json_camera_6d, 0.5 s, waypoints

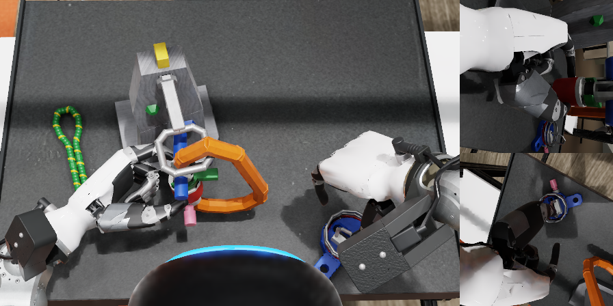R 128 74 752, -11 59 80, -58 -69 43, 48, tips 5 69 185, -5 134 181, -14 82 116, -32 84 115, -51 89 116. L -57 37 772, 99 -4 -15, -3 91 -42, 36, tips -3 -72 184, -12 -126 180, -21 -81 116, -38 -83 114, -56 -87 113. Camera 861, 3 -42 -91
{"right": {"position": [0.128, 0.074, 0.752], "rotation": [-0.809, 0.413, -0.419, -0.578, -0.692, 0.433], "gripper": 0.048, "thumb": [0.005, 0.069, 0.185], "index": [-0.005, 0.134, 0.181], "middle": [-0.014, 0.082, 0.116], "ring": [-0.032, 0.084, 0.115], "little": [-0.051, 0.089, 0.116]}, "left": {"position": [-0.057, 0.037, 0.772], "rotation": [-0.155, -0.416, -0.896, -0.025, 0.908, -0.417], "gripper": 0.036, "thumb": [-0.003, -0.072, 0.184], "index": [-0.012, -0.126, 0.180], "middle": [-0.021, -0.081, 0.116], "ring": [-0.038, -0.083, 0.114], "little": [-0.056, -0.087, 0.113]}}

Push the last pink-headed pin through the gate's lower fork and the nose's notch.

{"right": {"position": [0.149, 0.100, 0.803], "rotation": [-0.619, 0.764, -0.183, -0.780, -0.572, 0.252], "gripper": 0.053, "thumb": [0.005, 0.069, 0.185], "index": [-0.005, 0.133, 0.181], "middle": [-0.014, 0.082, 0.116], "ring": [-0.032, 0.084, 0.115], "little": [-0.051, 0.089, 0.116]}, "left": {"position": [-0.057, 0.037, 0.772], "rotation": [-0.154, -0.417, -0.896, -0.025, 0.908, -0.419], "gripper": 0.000, "thumb": [-0.003, -0.072, 0.184], "index": [-0.012, -0.126, 0.180], "middle": [-0.021, -0.081, 0.116], "ring": [-0.038, -0.083, 0.114], "little": [-0.056, -0.087, 0.113]}}
